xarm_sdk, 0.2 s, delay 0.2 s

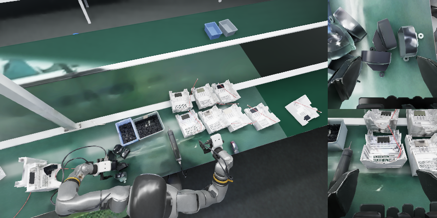R 299 -266 173, 71 34 -61, 40 -92 -4, 82. L 115 260 85, 14 -52 -84, -97 -25 -1, 77. Camera 67 -24 1031, 42 1 -91, 7 -100 2
right.set_servo_cartesian([298.9, -266.3, 173.2, -176.6, -52.1, 21.0])
right.set_gripper_position(850)
left.set_servo_cartesian([115.3, 259.7, 85.1, -179.4, -32.7, -76.0])
left.set_gripper_position(795)

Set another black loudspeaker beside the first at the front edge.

right.set_servo_cartesian([298.9, -266.2, 173.3, -176.6, -52.1, 21.1])
left.set_servo_cartesian([128.8, 275.1, 74.1, -178.0, -30.1, -79.8])
left.set_gripper_position(806)
